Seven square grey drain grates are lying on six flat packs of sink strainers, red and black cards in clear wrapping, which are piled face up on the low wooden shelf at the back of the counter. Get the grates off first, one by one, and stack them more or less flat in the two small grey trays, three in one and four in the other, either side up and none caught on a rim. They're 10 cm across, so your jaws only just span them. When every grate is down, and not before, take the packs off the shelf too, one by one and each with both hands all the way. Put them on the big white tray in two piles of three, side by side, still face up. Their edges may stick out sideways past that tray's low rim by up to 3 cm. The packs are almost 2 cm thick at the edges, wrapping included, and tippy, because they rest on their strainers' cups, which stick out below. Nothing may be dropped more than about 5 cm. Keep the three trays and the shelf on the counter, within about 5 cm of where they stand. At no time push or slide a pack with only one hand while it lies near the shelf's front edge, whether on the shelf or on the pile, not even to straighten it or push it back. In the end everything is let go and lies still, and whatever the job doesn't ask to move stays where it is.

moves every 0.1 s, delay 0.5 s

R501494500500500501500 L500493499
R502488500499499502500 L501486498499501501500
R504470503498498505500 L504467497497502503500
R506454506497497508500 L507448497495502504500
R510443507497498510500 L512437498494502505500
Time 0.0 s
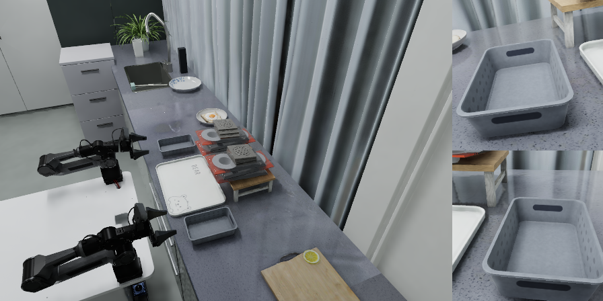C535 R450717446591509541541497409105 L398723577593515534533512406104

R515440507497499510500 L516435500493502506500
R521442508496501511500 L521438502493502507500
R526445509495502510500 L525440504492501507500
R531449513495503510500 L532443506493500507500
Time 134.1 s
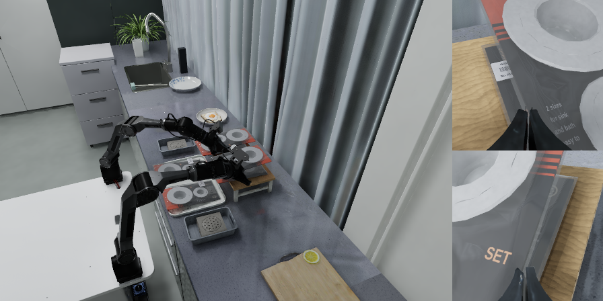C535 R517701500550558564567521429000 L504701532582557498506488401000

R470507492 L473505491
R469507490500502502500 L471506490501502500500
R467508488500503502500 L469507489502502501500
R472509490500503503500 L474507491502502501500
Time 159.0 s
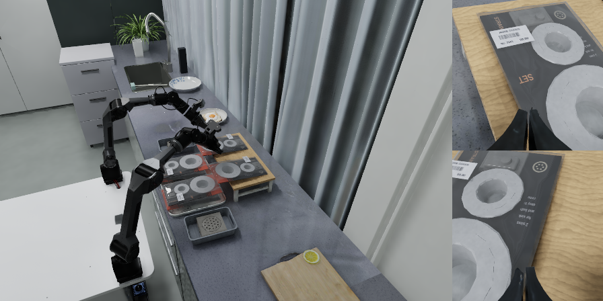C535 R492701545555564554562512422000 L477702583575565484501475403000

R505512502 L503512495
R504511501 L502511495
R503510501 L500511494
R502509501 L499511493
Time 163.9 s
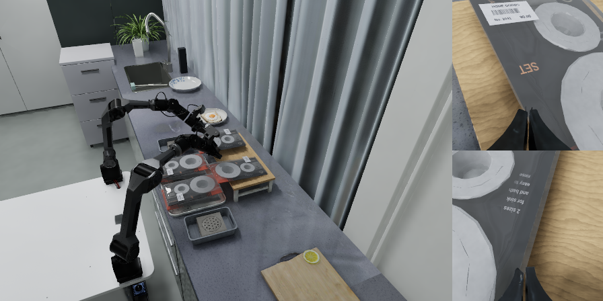C535 R492708547558562553561509422000 L478707578577562485499478403000

R494491506503498499500 L500502495
R494491506503498499500 L500502495
R494491507503498499500 L501502496
R494491506503498499500 L501503496
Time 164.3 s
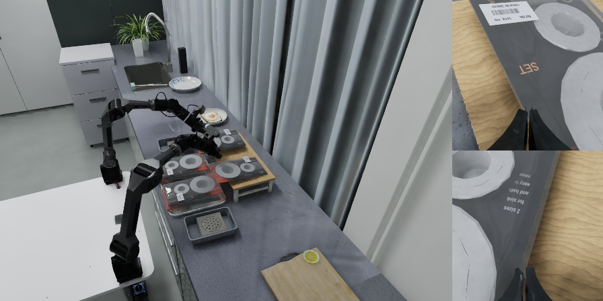C535 R492708547558562553561509421000 L479707578577562485498478403000

R494491506503498499500 L500503496
R494491506503498499500 L500503495
R494492507503498499500 L500503496
R494492507503498499500 L500502496
R494492506503498499500 L500503496
R490493504503499499500 L495504493
R485494502502499499500 L490505491498502502500
R474496496 L478508486497502502500
R466498491501499498500 L469511482497503502500
R470498493 L472510484497503502500
R470498493501500498500 L471510484497503502500
R468499491500500498500 L468512483497503502500
R470501492 L469513484497502502500
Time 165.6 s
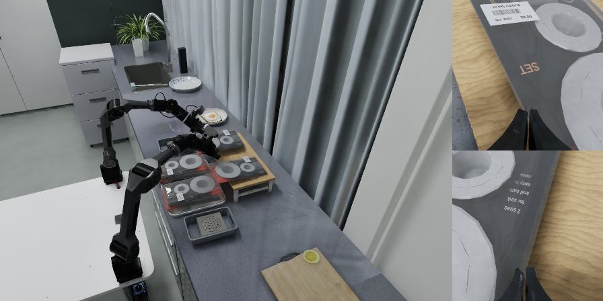C535 R489709545558563552561508421000 L476708577577562484498477403000

R468502490499500498500 L467515482496503503500
R467504488498501497500 L464516481495503504500
R471505489498501497500 L468515482496503504500
R472508487497502498500 L466516482495503505500
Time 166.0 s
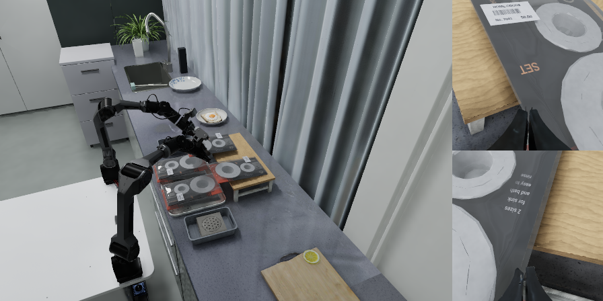C535 R480709541559563550560507420000 L468709573577562482497475403000

R471509485496502499500 L464517481495503505500
R477510487496501499500 L469516483495503506500
R477513486495502500500 L469518483495503508500
R476516485494502501500 L466520482495503510500
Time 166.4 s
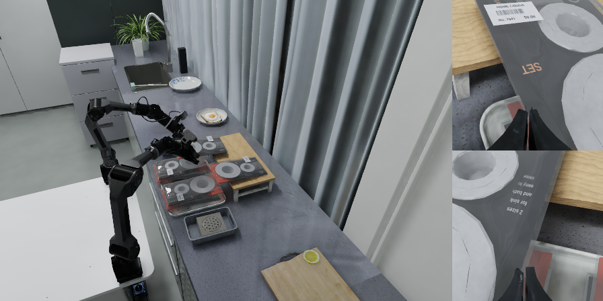C535 R468709536560563549559506420000 L457710568577560481497474404000

R485515489494502500500 L473520486495503510500
R491517491494502501500 L478522488495503511500
R495519492494502502500 L480524490495502512500
R499522494494502503500 L484527491494502513500
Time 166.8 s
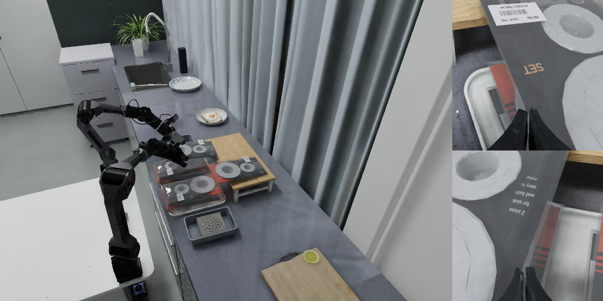C535 R455709531560564548558506419000 L445712563577560479496472404000

R503524495494502503500 L488529493494502513500
R507525497494502501500 L492530494495502511500
R509526498495502499500 L493531495496502510500
R511527498495502498500 L495532497496502509500
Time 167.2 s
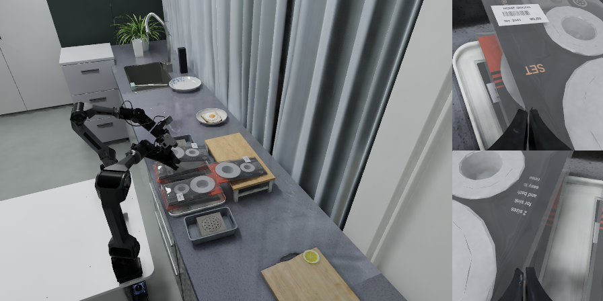C535 R446711527558567546558507419000 L437714560575562478497469405000

R513527498495502498500 L497531500497502508500
R518525493493504497500 L498528507498499507500
R523525487492505496500 L499525514498497506500
R527522482490507496500 L499520520499495506500
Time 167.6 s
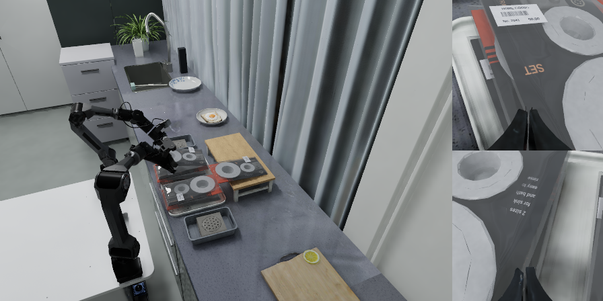C535 R444715525554571544557508418000 L434718558571566476498467406000

R531520475489509496500 L499516525499494506500
R531509474488509496500 L498506525499495506500
R531501473488509496500 L499496525499495505500
R530490473489508496500 L504484522500495504500
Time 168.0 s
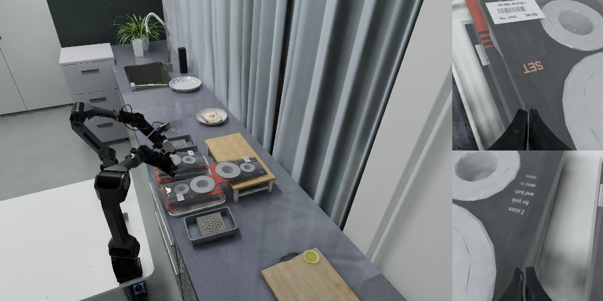C535 R443718524554572544556509418000 L433722557570567474497467406000

R531481474490509497500 L507476520501494504500
R540485469492507498500 L517477512504492502500
R547493464493506498500 L525482506507491501500
R547502464493505499500 L527489506507490500500
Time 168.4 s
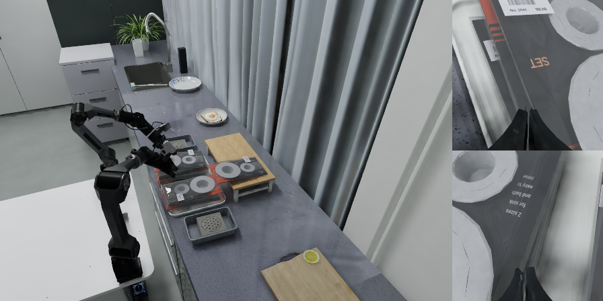C535 R444718524553572546557509419000 L432722559570567474498466406000

R546508465494504500500 L533491507509489498500
R546512465496502501500 L539492506510488497500
R548514464497501502500 L544490503511488495500
R540516470496502502500 L538492509509489495500
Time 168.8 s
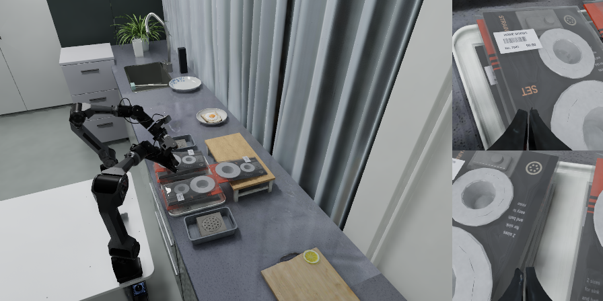C535 R447708521553570548558511419000 L434711558571567476498468405000

R540516470496502503500 L540490508509490494500
R542516468498501504500 L544488505510491494500
R546514466499500505500 L549485501511492493500
R547515467498500506500 L552486502510493493500
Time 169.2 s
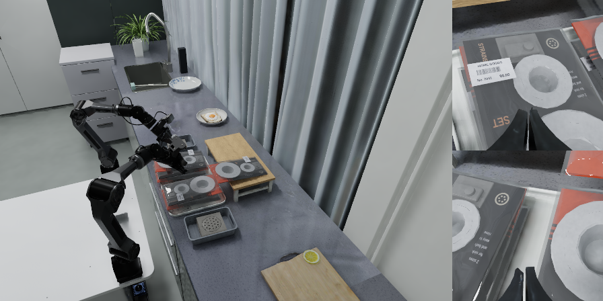C535 R458702514552567553560515421000 L441706552572568484501475403000

R547516468498501506500 L553489503509494494500
R546515470498502507500 L552491505508494495500
R546518471497502508500 L552490505507495495500
R545519472497502510500 L553489506506496494500
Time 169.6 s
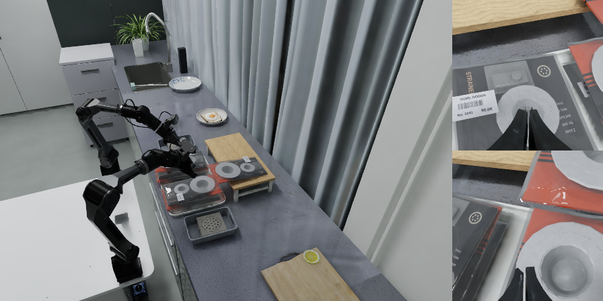C535 R468700507550565557562519424000 L450703547574567492507481402000

R543520473498501510500 L553488507506496494500
R543519475498501510500 L553487508506496494500
R543517477499500509500 L553487509506496494500
R536517481500500510500 L546488513506496494500
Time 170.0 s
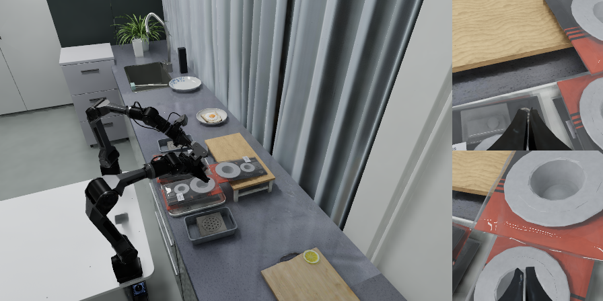C535 R480697499550562560564520426000 L463700540575566496509484402000

R532517490500500509500 L541492515505497495500
R528517499501499508500 L536495517505498495500
R523517501501499508500 L532495519505498495500
R520518501501500508500 L529495522505498495500
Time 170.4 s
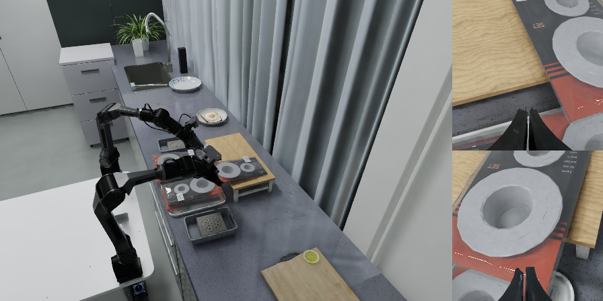C535 R493696493550562560564520426000 L476698534575566496509484402000

R516518501501500508500 L526494525505497495500
R514517501501500508500 L524492527505497494500
R512517500500500508500 L522491528505496494500
R511517500500500508500 L521490529505496494500
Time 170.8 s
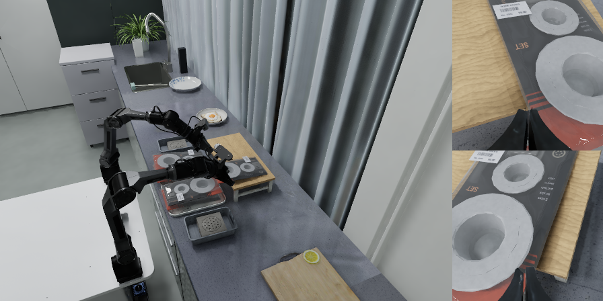C535 R503695493550561561566519427000 L485699530574567495508483402000

R510517499500500508500 L520489530505495494500
R510518498500501509500 L520489530505495493500
R510518497500501509500 L520489530504496493500
R509518495500501509500 L519488531504496493500
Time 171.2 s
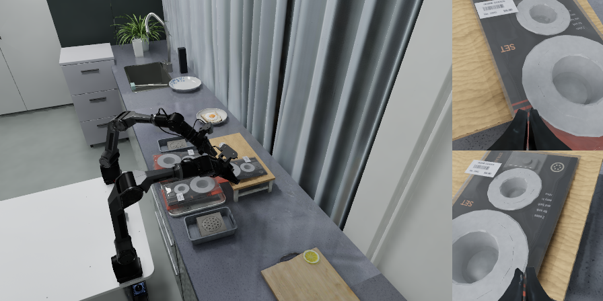C535 R507695495550561562567518428000 L489702527572569492505483402000

R507518493500501509500 L518487532505495493500
R505518492500501509500 L516486533505494492500
R504518492500501509500 L515485534505494492500
R503518491500501509500 L515485534505494492500
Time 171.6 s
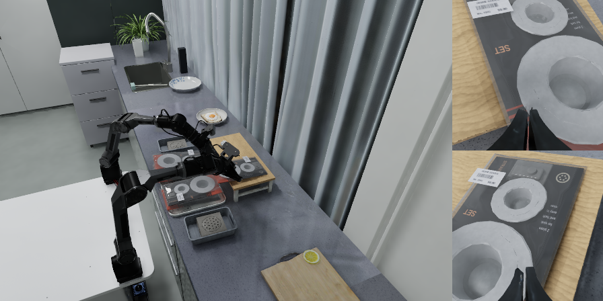C535 R509695498550560563568517429000 L491703526571570491505483402000

R503515492501501508500 L515485534505494492500
R502509493501501505500 L514485529505495492500
R501504496501501503500 L510487518504497494500
R499502499 L505491509502499496500
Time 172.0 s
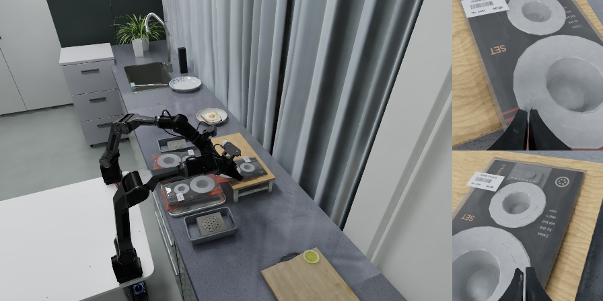C535 R510696499550560562568518429000 L492704525570571490504482402000

R499502500 L502495501
hold
hold
hold
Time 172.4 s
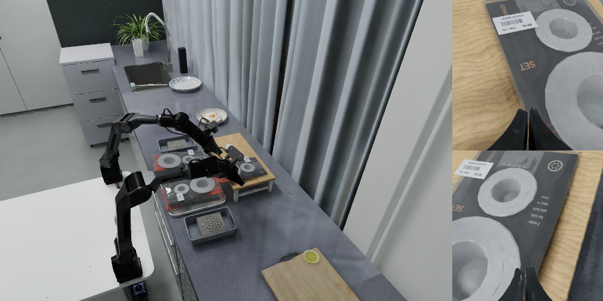C535 R511699497547563562566522428000 L495702533573568496508485401000

R501504500 L501503500
R502507501 L503507501
R506516502 L508515502500499500500
R509520503499501499500 L511523502
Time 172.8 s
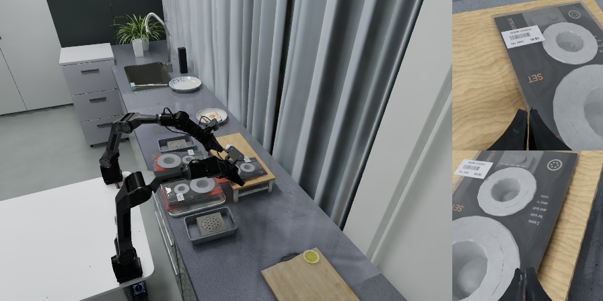C535 R511699497547563562566523428000 L496701534575566497508486401000

R510518503 L511525502
R509515503 L509525502
R506511503 L507521502500498502500
R505509504500501498500 L505518502
R504507503 L504516502
R502507504 L502515501
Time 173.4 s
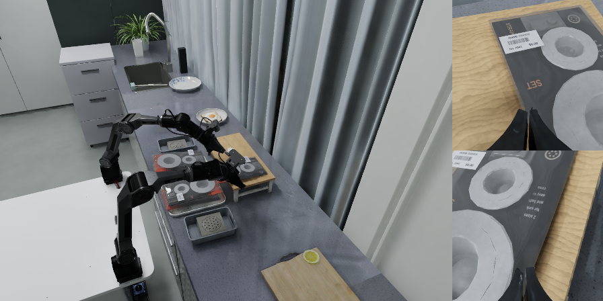C535 R512705497545564562565524428000 L498703534576565497507486401000

R500506504 L500514500
R499506504 L499513500
R499505504 L499512500
R499504504 L499511501
